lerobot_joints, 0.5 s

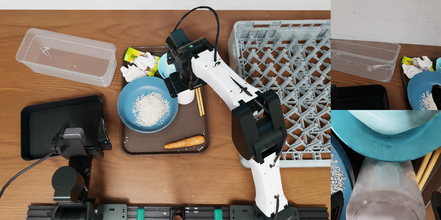R joints 30 130 109 -63 1 6, 403 -25 68, 7 4 -100, 41 -91 -1, 88. L joints 0 0 3 -9 0 -5, 240 256 190, 99 3 -11, 3 -100 6, 92. Camera 28 34 907, 33 1 -94, 1 -100 -1
{"right_j1.pos": 30.4, "right_j2.pos": 130.5, "right_j3.pos": 108.7, "right_j4.pos": -63.2, "right_j5.pos": 0.6, "right_j6.pos": 5.9, "right_grip.pos": 96, "left_j1.pos": -0.2, "left_j2.pos": 0.5, "left_j3.pos": 2.6, "left_j4.pos": -9.1, "left_j5.pos": 0.3, "left_j6.pos": -4.7, "left_grip.pos": 100}

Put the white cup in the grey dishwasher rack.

{"right_j1.pos": 30.5, "right_j2.pos": 130.1, "right_j3.pos": 108.8, "right_j4.pos": -63.1, "right_j5.pos": 0.8, "right_j6.pos": 6.1, "right_grip.pos": 27, "left_j1.pos": -0.2, "left_j2.pos": 0.5, "left_j3.pos": 2.6, "left_j4.pos": -9.1, "left_j5.pos": 0.3, "left_j6.pos": -4.7, "left_grip.pos": 100}
